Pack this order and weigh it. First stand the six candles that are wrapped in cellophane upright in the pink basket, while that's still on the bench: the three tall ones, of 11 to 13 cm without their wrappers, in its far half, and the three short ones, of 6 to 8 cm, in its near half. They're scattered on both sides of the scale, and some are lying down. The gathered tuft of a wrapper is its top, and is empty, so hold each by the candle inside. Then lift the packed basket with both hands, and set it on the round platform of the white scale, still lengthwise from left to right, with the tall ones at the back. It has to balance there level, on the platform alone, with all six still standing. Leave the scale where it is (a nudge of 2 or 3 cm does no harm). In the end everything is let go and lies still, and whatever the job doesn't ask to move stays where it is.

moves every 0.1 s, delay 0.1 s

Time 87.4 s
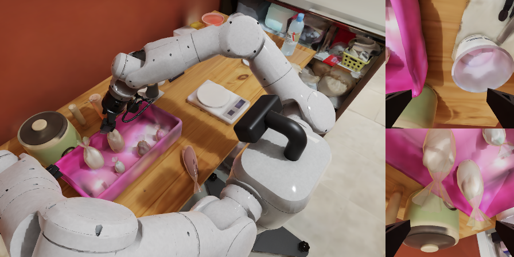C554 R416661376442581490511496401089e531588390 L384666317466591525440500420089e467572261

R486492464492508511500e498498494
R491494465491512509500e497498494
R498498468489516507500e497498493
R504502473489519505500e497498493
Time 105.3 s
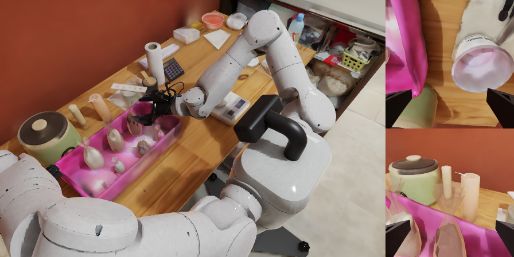C554 R444673403407530520521500598089e557599417 L384666317466591525440500420089e467572261

R518510518495513490500e506492498
R527513521493517487500e508489498
R535515518493518484500e509488497
R541516512493517483500e510488497
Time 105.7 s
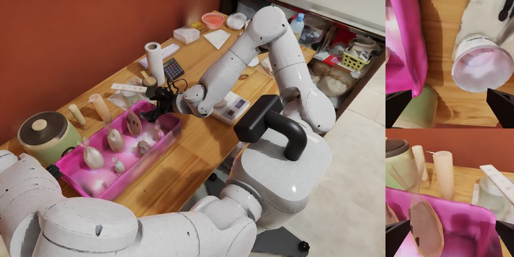C554 R453678411419547535541503591089e559596416 L384666317466591525440500420089e467572261

R540513506493515485500e510489497
R534511502495511487500e508492498
R521505500497506492500e505495498
R508501499499502498500e502497499
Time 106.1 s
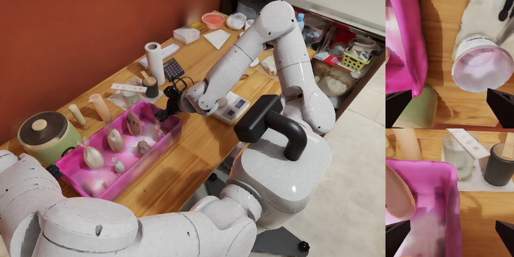C554 R469684413439566544559500581089e562592415 L384666317466591525440500420089e467572261

hold
hold
hold
hold
hold
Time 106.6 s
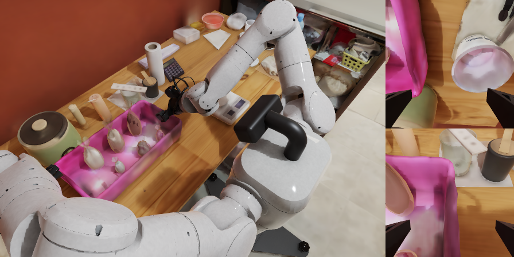C554 R470684413440567544559500580089e563591415 L384666317466591525440500420089e467572261

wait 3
L502504504e498502500
L507515514e491508498
L515527525500501499500e484516495
L522533531e480522493
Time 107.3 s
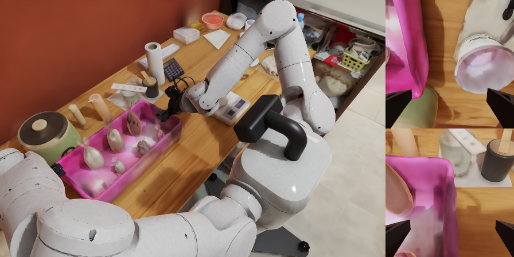C554 R470684413440567544560500580089e563591415 L385670321465590525441499420089e465574260

L523530530e480524492
L521523524e484521492
L515514515501500499500e490514494
L507507506e496506497
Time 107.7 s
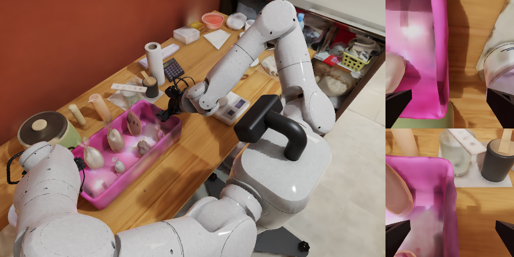C554 R470684413440567544559500580089e563591415 L393679331466591525440499420089e458582258

L502502502
hold
hold
hold
R499501501500500500460 L500501500500500500460
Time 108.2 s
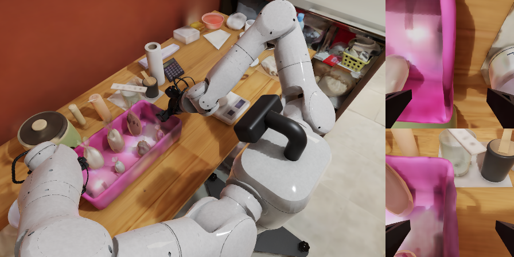C554 R470684413440567544559500580089e563591415 L394681332466591525440500420089e457584257

R499501501500500500460 L499502500500500500460
R496505504500500500471 L497507501500500500472
R493509506500500500490 L495511502500500500491
R492511507 L495513502
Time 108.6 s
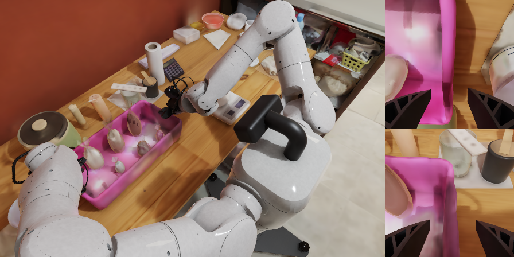C554 R469685414440566544559500581048e562592415 L393682332466591525440500420048e456584258

R492511507 L495513503
R492511507 L495514503
R491511507 L496514503
R491511507 L496514503
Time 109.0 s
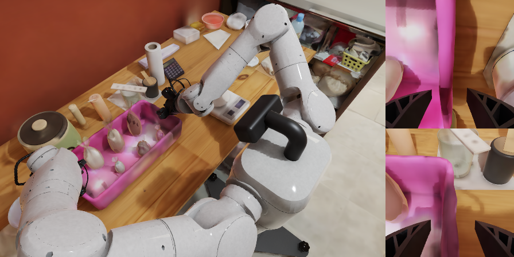C554 R465689417440566544559500581047e558595415 L391687333466591525441500420047e454587261

R492511507 L495514503
R492511506 L495514503
R491511506 L496514503
R493509505499500499483 L497511503500500500483
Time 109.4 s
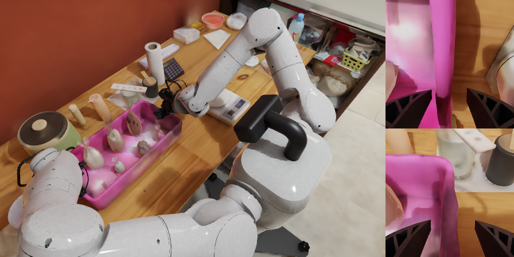C554 R462693419440566545559500580047e555597416 L389693335466591525441500420047e452589264

R495508505499500499483 L497509502500500500483
R496506503500500500491 L498506502500500500492
R497505502 L499505502
R499503501500500500470 L499502501500500500469
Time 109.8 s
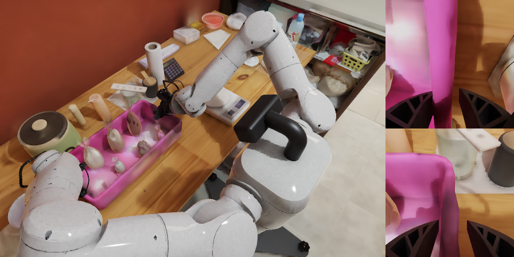C554 R460696421440567544559500581030e553599416 L388696335466591525441500419031e450591266

R500501501500500500470 L500501501500500500469
R500501500499500500485 L500500501500500500485
R501501501499501500490 L500500500500501500490
R501501501500501500490 L501500500500501500490
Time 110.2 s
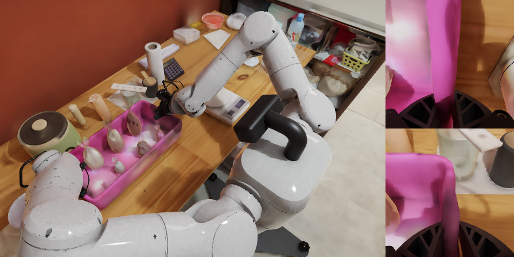C554 R459696421440567544559500581011e553599416 L388696336466591525441500419011e450591267

R501501501500501499490 L501500501500500500490
R501499501 L501498501
R501496501 L501495500
R500492501 L501491500
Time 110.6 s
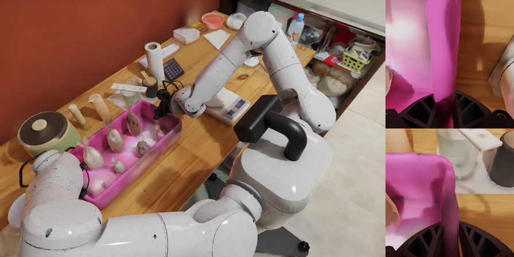C554 R459696421440567544559500581011e553599416 L388696335466591525441500419011e450591267

R500488502 L500487502
R499484503 L498483503
R499483503 L498482503
R499482503 L498481503
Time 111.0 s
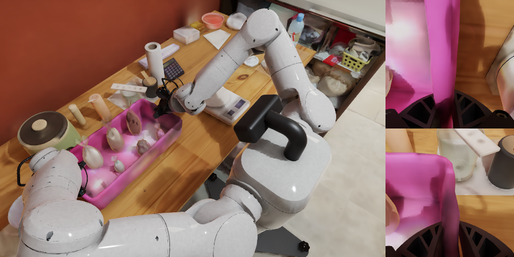C554 R460692420441568544559500581011e555597415 L388693335467591524441500420011e451589266

R499482503 L499481503
R499482503 L498481503
R500482502 L498481503
R500482503 L498481503
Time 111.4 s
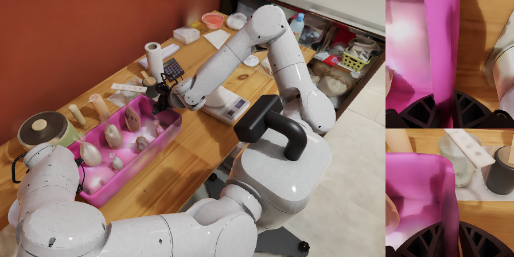C554 R460686420441568544559500581011e557594415 L388687335467591524441500420011e453587264

R499482503 L498480503
R499488503 L498486503
R499493503 L498492503
R499496502 L498495503
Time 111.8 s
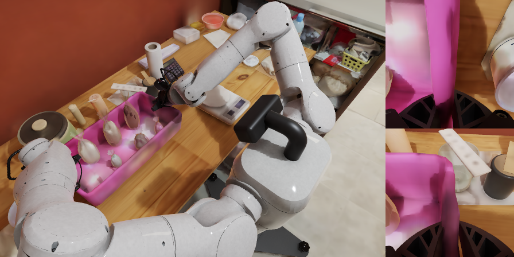C554 R460682420441568544559500581011e559592414 L388683335467591524441500420011e454585263

R499496502 L498495503
R500497502 L499496502
R500497502 L499497502
R500498502 L500498502
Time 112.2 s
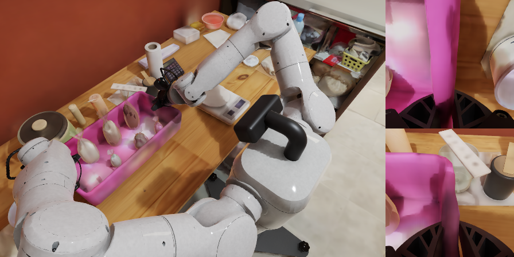C554 R460681420440567544559500581012e559592414 L388682335466591524441500420011e454585263

hold
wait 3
R501499502 L501500501
R502499502 L502499502
R506498505 L506498505
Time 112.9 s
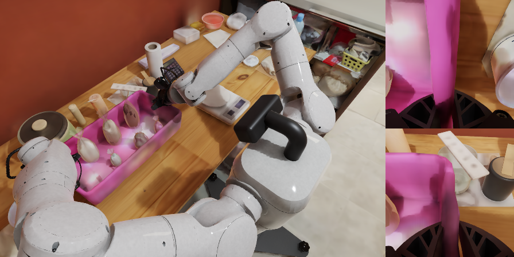C554 R460681421440567544559500580012e560592414 L388681336466591525441500420011e455585263

R510498508 L510497508
R511497509 L511497509
R508498506 L508498505
R508499506 L508499505
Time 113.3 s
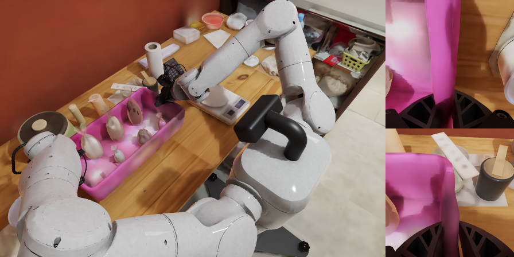C554 R463679424441567544560500580012e564591415 L392680339466591525441500420011e455583264

R510500507 L510499507
R511499508 L511498509
R512499509 L511498509
R512499509 L511499509
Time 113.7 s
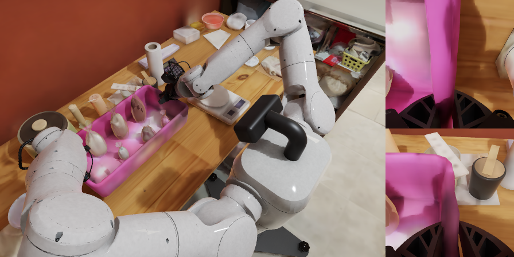C554 R467679427441567545560500580012e569591416 L395679342466591525441500419011e456582266

R510500507 L510499507
R510500507 L510500507
R511500508 L511500508
R512500509 L512500508
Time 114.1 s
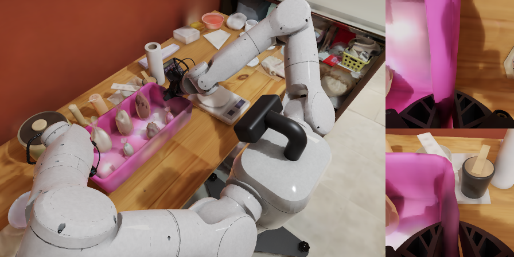C554 R471678431441567545560500580012e575591417 L400679345466591525441500420011e457580268

R512501508 L512501508
R512501509 L511500509
R511501508 L510501508
R511501508 L511501507
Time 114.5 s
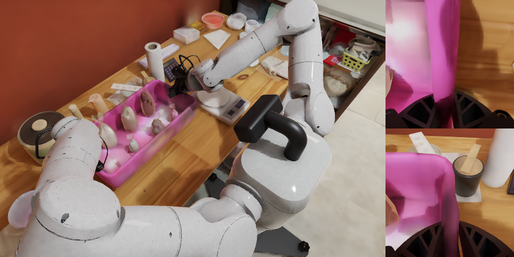C554 R476678435440567545560500580012e580592417 L404678349466590525441500420011e458579270

R511501508 L511502507
R511501508 L511502508
R512501509 L511502508
R512501508 L512502508
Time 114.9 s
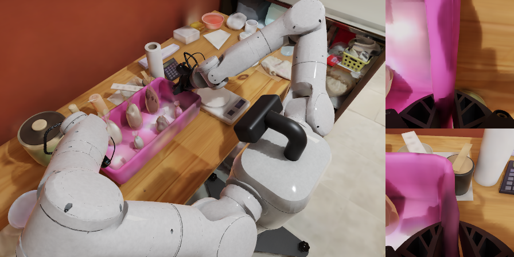C554 R481678438440567545560500580012e586593418 L409678353466590525441500419011e458578273

R511501508 L511502507
R510501508 L511502507
R511501508 L511502508
R512501508 L511502508
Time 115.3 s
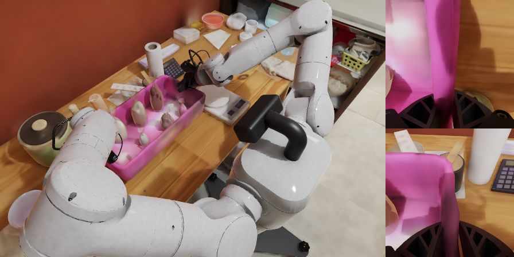C554 R485678442441567545560500580012e592594418 L414678356466590525441500419011e459577275

R511501508 L511502508
R511501508 L511502508
R510501508 L510502507
R510501508 L510502507
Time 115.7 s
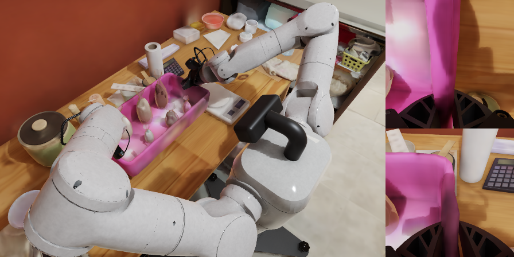C554 R490678445441567545560500580012e597596417 L418678360466591525441500419011e460576279

R511501508 L511502508
R511500509 L511501508
R511500509 L511501508
R511500509 L511502509
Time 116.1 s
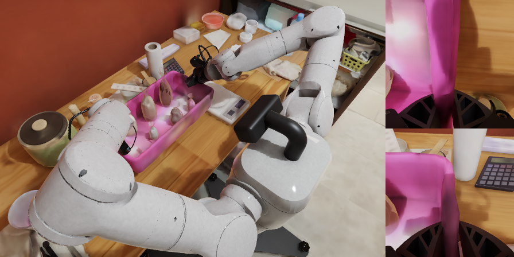C554 R494678449441567544560500580012e603598416 L423678364466591525441500419011e461575282

R510500508 L510502508
R510500508 L510502507
R510500509 L511501508
R511500509 L511501509
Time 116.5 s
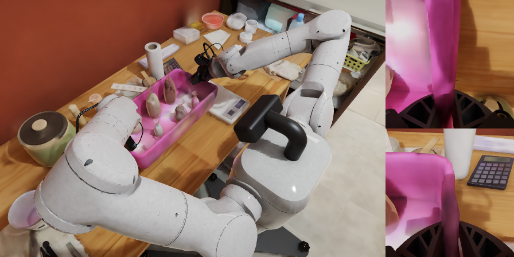C554 R499678452441567544560500580012e608601415 L427678367466591525441500419011e462574285

R511500509 L511502509
R511500509 L511502509
R510499509 L510501508
R509499509 L510501508
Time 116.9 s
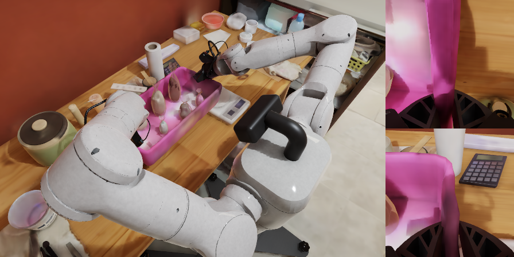C554 R504678456441567544560500580012e613604414 L432678371466591525441500419011e463574289

R510499509 L510501509
R511499510 L511501509
R510499510 L510501509
R510499510 L510501509
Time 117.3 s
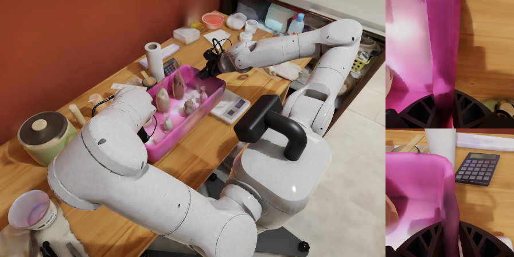C554 R508678460441567544560500580012e617606412 L437678374466591525441500419011e465574292

R510499509 L510501508
R510499509 L510501508
R511499510 L510501509
R511498510 L510501510
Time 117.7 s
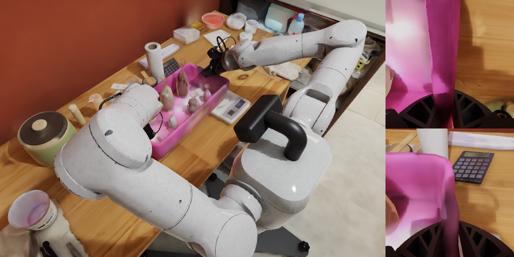C554 R513678463441567544560500580012e620605410 L441678378466591525441500419011e466573296

R511498510 L511501510
R511498510 L511501510
R510498510 L510501509
R510498510 L510500509
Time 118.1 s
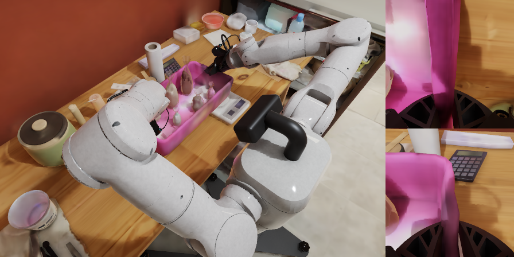C554 R517679467441567544560500580012e621602408 L446678382466591525441500419011e468573299

R511498510 L510500510
R512497510 L511501510
R512497510 L511501510
R511498510 L511500510
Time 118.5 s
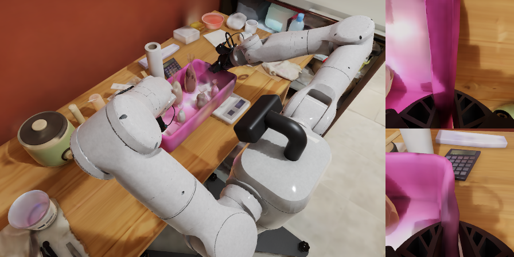C554 R522679470441567544560500580012e621600407 L450678385466591525441500419011e469574303

R510498510 L510500509
R510497510 L510501509
R511497510 L510501510
R512497511 L511500511
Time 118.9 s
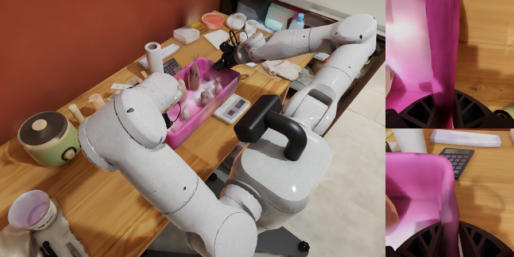C554 R526679474441567544560500580012e622598406 L455678389466591525441500419011e471574306

R511498511 L511500510
R511497510 L510501510
R511497509 L510501509
R511497510 L510500510
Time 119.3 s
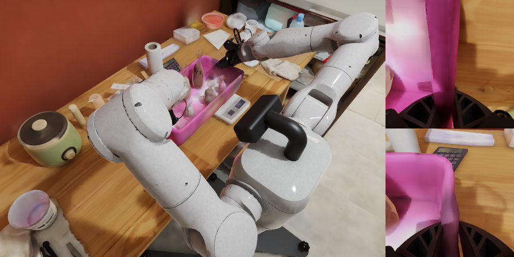C554 R531679478441567544560500580012e622597405 L459678392466591525441500419011e473575310

R511497510 L510500510
R511497511 L511501510
R511497510 L511501510
R511498510 L510500510
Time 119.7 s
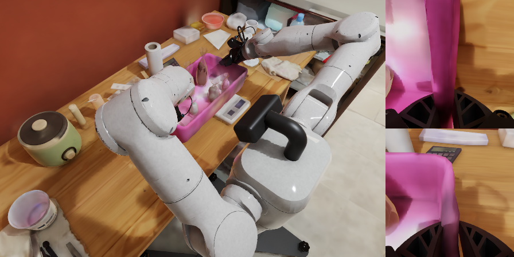C554 R535679481441567544560500580012e622596404 L464678396466591525441500419011e475575314

R510497510 L510500509
R511497510 L510500510
R512498510 L511501510
R511498510 L511501510
